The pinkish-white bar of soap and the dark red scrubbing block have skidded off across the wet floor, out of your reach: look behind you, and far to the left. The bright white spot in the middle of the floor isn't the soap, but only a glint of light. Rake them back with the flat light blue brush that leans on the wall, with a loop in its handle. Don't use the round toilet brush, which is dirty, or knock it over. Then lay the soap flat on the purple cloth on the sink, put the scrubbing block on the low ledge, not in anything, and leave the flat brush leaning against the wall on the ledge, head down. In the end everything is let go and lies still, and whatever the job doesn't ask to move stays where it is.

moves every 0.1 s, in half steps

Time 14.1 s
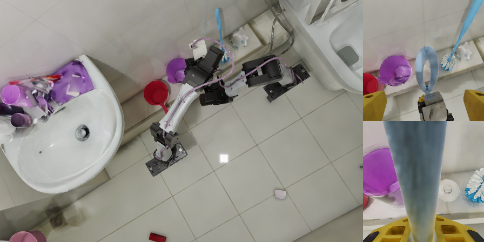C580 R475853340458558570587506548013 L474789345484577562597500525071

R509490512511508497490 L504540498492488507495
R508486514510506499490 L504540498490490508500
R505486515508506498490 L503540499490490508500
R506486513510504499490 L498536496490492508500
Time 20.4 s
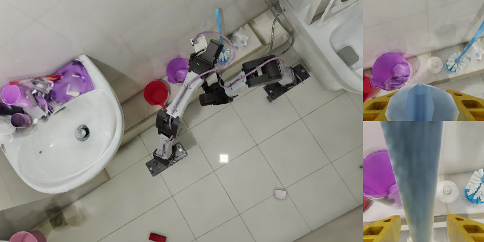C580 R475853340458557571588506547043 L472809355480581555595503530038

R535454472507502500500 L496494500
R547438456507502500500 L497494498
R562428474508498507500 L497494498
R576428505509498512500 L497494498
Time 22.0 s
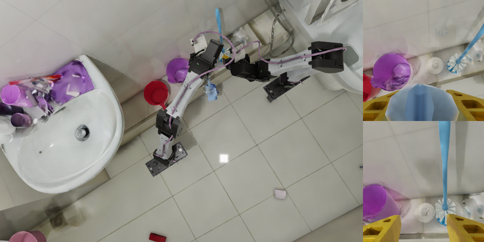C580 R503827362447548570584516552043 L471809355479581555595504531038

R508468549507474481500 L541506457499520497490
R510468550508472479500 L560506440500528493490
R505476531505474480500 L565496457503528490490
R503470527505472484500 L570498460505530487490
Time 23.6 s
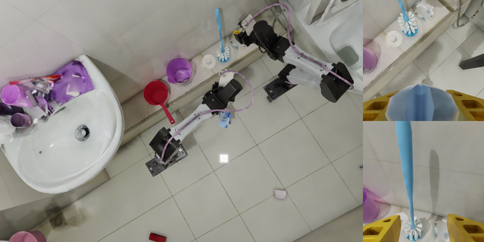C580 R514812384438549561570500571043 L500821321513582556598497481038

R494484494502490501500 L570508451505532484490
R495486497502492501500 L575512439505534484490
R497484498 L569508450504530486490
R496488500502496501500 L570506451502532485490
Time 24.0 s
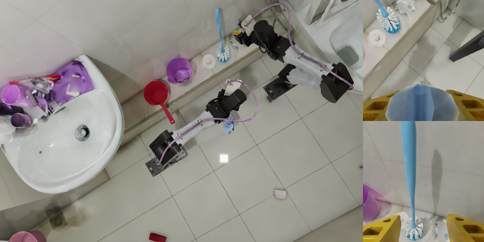C580 R513812384436549560568500573043 L509825312524581553594494467038

R495494501500498500500 L569506450503532483490
R494498503 L573512438503536483490
R494500503500500500500 L566508443504532486490
R495496504 L568504443505532484490
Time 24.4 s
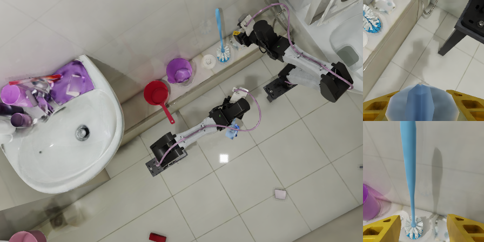C580 R513813384437550559568499573043 L516828303533580550589492455038

R496492502 L568502443505532484490
R496492502 L572506433504534481490
R496492502 L564504442503530483490
R496490502 L563504440503530483490
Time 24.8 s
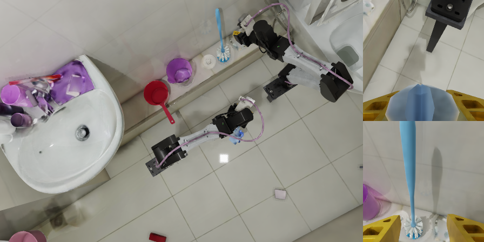C580 R513813384437550559568499573043 L522831294542578546582489444038

R496492502 L566504439503532483490
R496492502 L570508428504536481490
R496492502 L561508439502532485490
R496492502 L561512436502530485490
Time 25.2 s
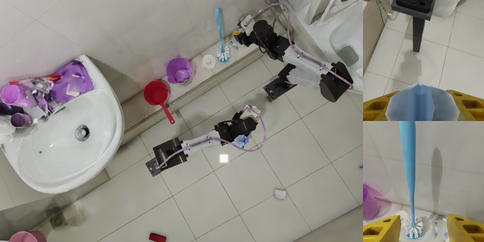C580 R513813384437550559568499573043 L529833284551576541573487433038

R496492502 L562514434502532485490
R496492502 L566524423502534485490
R496494502 L557526434500530488490
R497494501 L555530433502530489490
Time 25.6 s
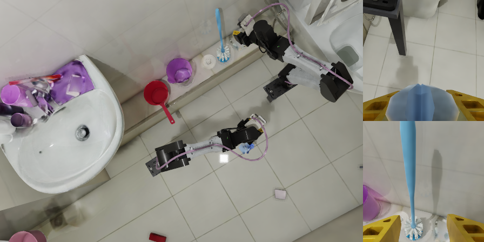C580 R513812384437550560568499573043 L536834274560572535564485424038

R497494501 L556532428503532488490
R497494501 L560536417503536488490
R497494501 L553532429502530489490
R497494501 L551530428501530487490
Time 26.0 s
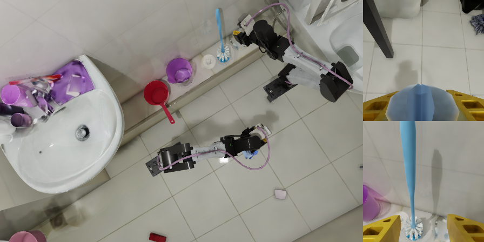C580 R513812384437550560568499573043 L541838264566570529553484417038

R497494501 L550528427501530487490
R497494501 L555534414502534485490
R497494501 L547532423503532488490
L548530422501532487490
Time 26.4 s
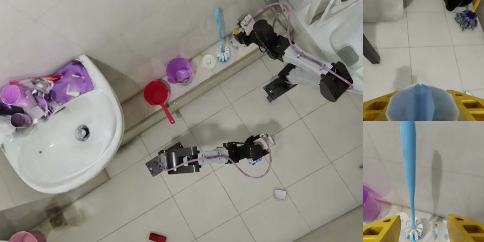C580 R513811384437549560568499573043 L547842253571567521541484410038

L550524423502532485490
L556524412504534481490
L549520420503532483490
L550516418502532480490
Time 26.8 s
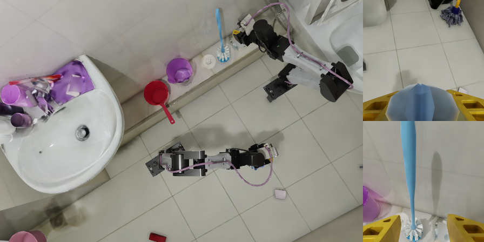C580 R513811384437549560568499573043 L551846243576564513529485406038

L553510417501532478490
L558512409502532476490
L553508417501530478490
L554504416501530478490
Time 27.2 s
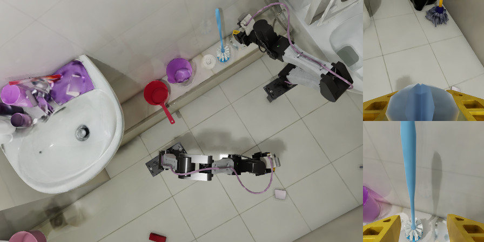C580 R513811384437549560568499573043 L555850232580560505517485403038

L555500414502530473490
L557504403503532471490
L548504414502528476490
L544506412502528476490
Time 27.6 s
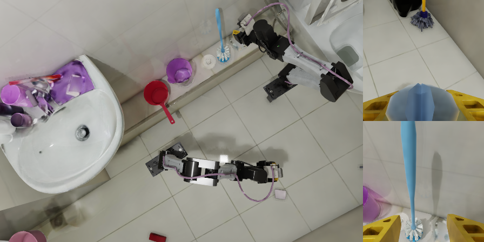C580 R513811384436549560568499573043 L560853220583555497505487401038

L546506413502528473490
L549508404501532470490
L541508415502528473490
L537508413502528473490
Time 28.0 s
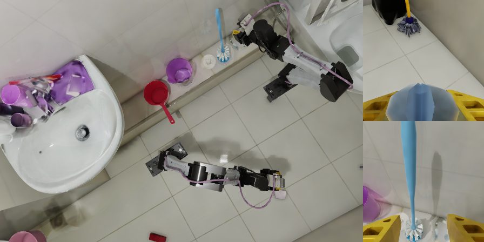C580 R513811384436549560568499573043 L564857209586549489494489401038

L538508411501528470490
L541512401502530469490
L533510415501526470490
L530512413501528470490
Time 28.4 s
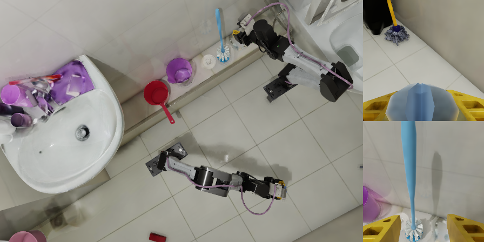C580 R513811384436549560568499573043 L568861198589543482484492402038

L530514413502528469490
L533516408502528469490
L523512425500524472490
L515510430501522475490
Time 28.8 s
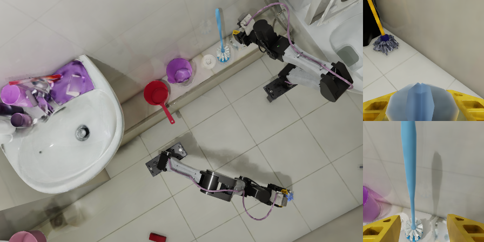C580 R513811384436549560568499573043 L572865188590536475475495403038

L514508441501520475490
L516508445499520474490
L510508450499518478490
L506508455498518480490
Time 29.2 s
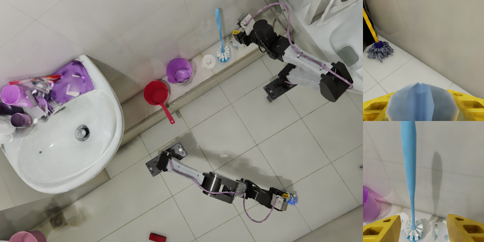C580 R513811384436549560568499573043 L574868182590531471470498405038

L504504458499516481490
L504502458498516480490
L502500464498514483490
L499500469497514485490
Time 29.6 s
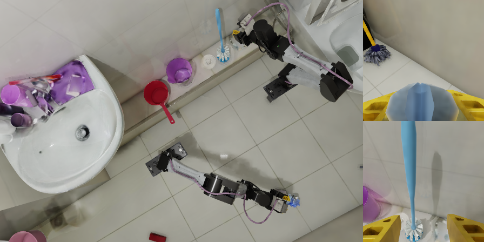C580 R513811384436549560568499573043 L575869180591529469468500405038

L498498476496512486490
L501494482496508486490
L503492490497506489490
L506490494496504491490
L505490496496504491490
L504490493496504491490
L502490492496506491490
L503490490496506491490
L503490490496506491490
L503490490496506491490
L502490489496506491490
L502490489496506491490
L503490490496506491490
L503490490496506491490
L503490490496506491490
L503490490496504491490
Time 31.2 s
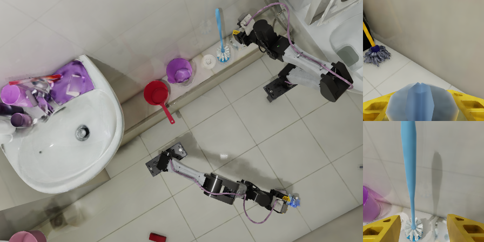C580 R513811384437549560568499573043 L575869180591528469468500405038

L503490490496504491490
L502492492498504492490
L502496492497504494490
L501496494499504495490
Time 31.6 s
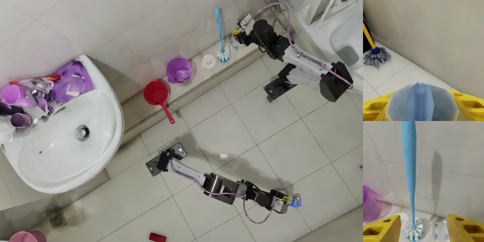C580 R513811384437549560568499573043 L575868179591527469468500405038

L502498492499504495490
L502498492499504495490
L501498491499504495490
L500498493499504495490
L500500493499504495490
L501498494499504495490
L500498493499504495490
L500498493499504495490
L500514493499504495490
L500530493499504495490
L500546493498504496490
L496558495
L493560496
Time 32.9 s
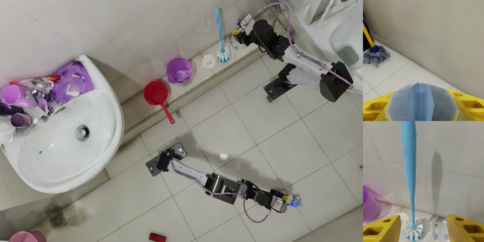C580 R513811384437549560568499573043 L575873179591526469468500405038

L494554494
L486532496502504501490
L477516500503504506490
L448508509506504517490
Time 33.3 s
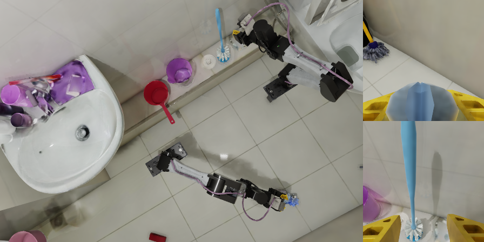C580 R513811384437549560568499573043 L573879180591528469468500405038

L424502518511504529490
L438502515510504527490
L435504515510504527490
L428508516509504524490
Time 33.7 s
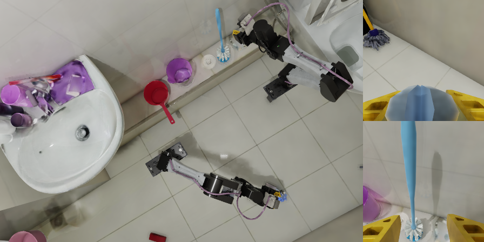C580 R513811384437549560568499573043 L564878184587539470468500405038

L436508514507504520490
L433510516507506520490
L425510517506506517490
L432510513506506517490
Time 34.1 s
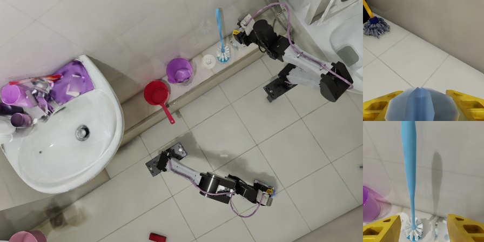C580 R513811384437549560568499573043 L554878187584546471467500405038

L429510514505506515490
L424512516505506515490
L432510513505506515490
L427512513505506515490
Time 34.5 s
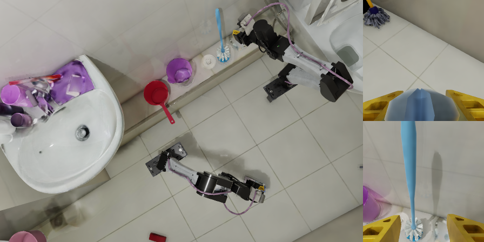C580 R513811384437549560568499573043 L545878190581551472467500405038

L420512514507506516490
L429512510505506515490
L426514512505506515490
L420516514507506516490
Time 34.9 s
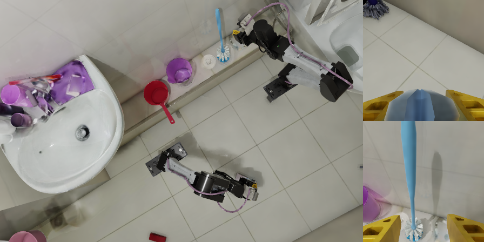C580 R513811384437549560568499573043 L536879193579555472467500406038

L428514511505506515490
L426518512506506517490
L421520512506506517490
L417520514507506520490
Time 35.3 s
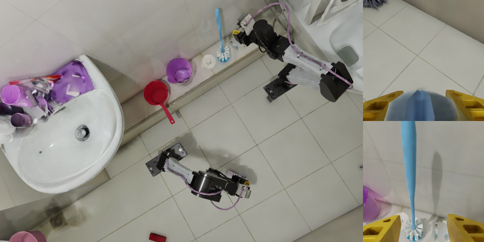C580 R513811384437549560568499573043 L525879196575561473466500406038

L423520513506506517490
L444506509505506515490
L456492504504506514490
L477460500503506511490
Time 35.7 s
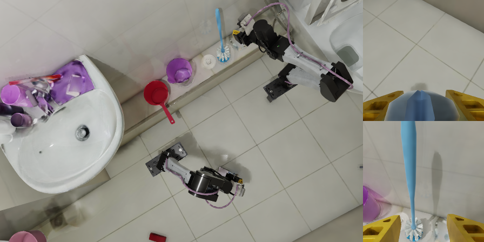C580 R513811384437549560568499573043 L518879199571565474466500406038

L494430494500504504490
L488436521503498511490
L471460550507492520490
L456502551510494527490
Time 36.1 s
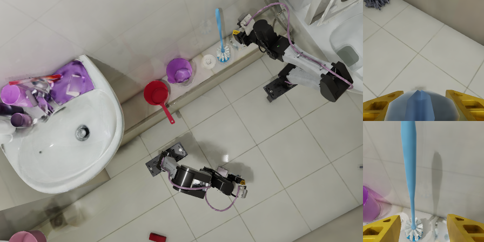C580 R513811384437549560568499573043 L520865200573564475467500405038

L440534567511490532490
L432548569510490534490
L428544580510486534490
L446528561508490526490
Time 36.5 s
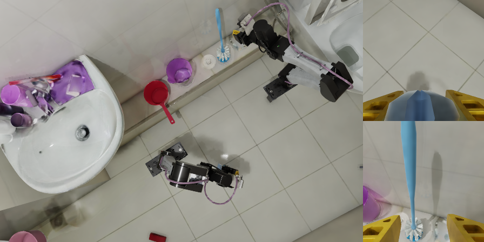C580 R513811384437549560568499573043 L512870212565574484476500403038

L451518557506488522490
L446514561503486523490
L435516576504482525490
L441516561502486524490
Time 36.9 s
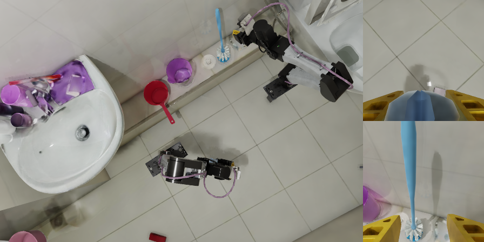C580 R513811384437549560568499573043 L507870222561579492486500401038

L441514558500486523490
L439510561499482522490
L432504574497478521490
L441506554498484520490
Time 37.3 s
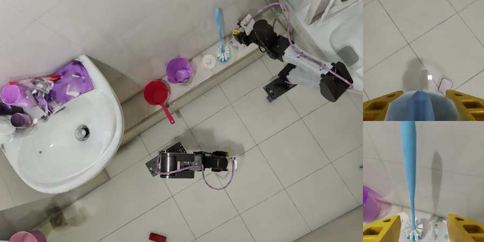C580 R513811384437549560568499573043 L501869234557582500500500400038

L443502550495484516490
L444498553494480515490
L439494564494474515490
L442486568494472510490
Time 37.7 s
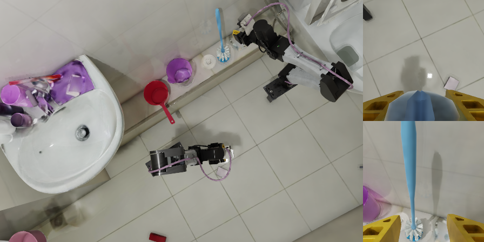C580 R513811384437549560568499573043 L497866245555583507514499401038

L442484563493472508490
L441488558492474509490
L439488552493474508490
L440486551493474508490
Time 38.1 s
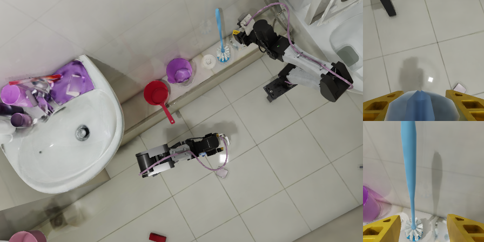C580 R513811384437549560568499573043 L492860258556581517533498406038

L439488545493474505490
L436488546493472505490
L431490543493472505490
L429494538492474507490
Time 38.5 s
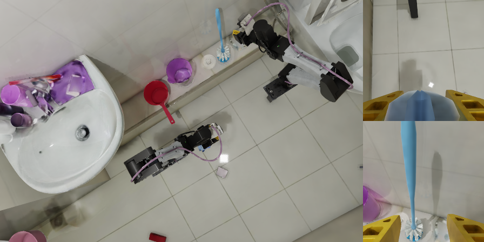C580 R513811384437549560568499573043 L485854270555579529550497414038

L425496533492474507490
L422498531492472507490
L424502523492474507490
L422504519492474507490
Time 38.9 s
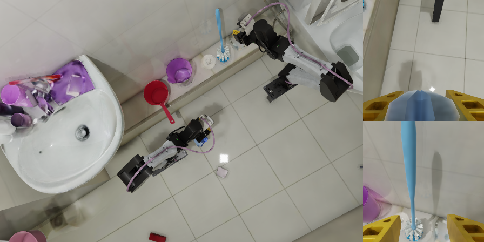C580 R513811384437549560568499573043 L475849279550577540566497425038

L416506516492472507490
L422508510490474508490
L421510505490474508490
L416514502490472508490
